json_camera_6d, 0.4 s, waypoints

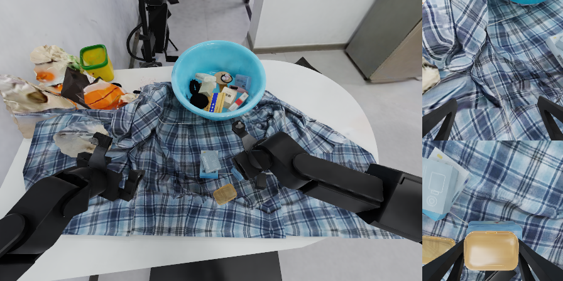R 103 65 552, -19 26 95, 81 -50 30, 60. L -223 69 482, 23 -17 96, 94 31 -17, 100. Base. Camera 569, 0 -50 -87
{"right": {"position": [0.103, 0.065, 0.552], "rotation": [-0.551, -0.826, 0.123, 0.814, -0.499, 0.299], "gripper": 0.060}, "left": {"position": [-0.223, 0.069, 0.482], "rotation": [0.268, -0.935, -0.231, 0.935, 0.310, -0.170], "gripper": 0.100}, "base": [0.000, 0.000, 0.000]}

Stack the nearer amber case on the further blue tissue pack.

{"right": {"position": [0.105, 0.064, 0.555], "rotation": [-0.549, -0.826, 0.126, 0.817, -0.499, 0.291], "gripper": 0.057}, "left": {"position": [-0.222, 0.070, 0.482], "rotation": [0.268, -0.935, -0.231, 0.935, 0.310, -0.170], "gripper": 0.100}, "base": [0.000, 0.000, 0.000]}
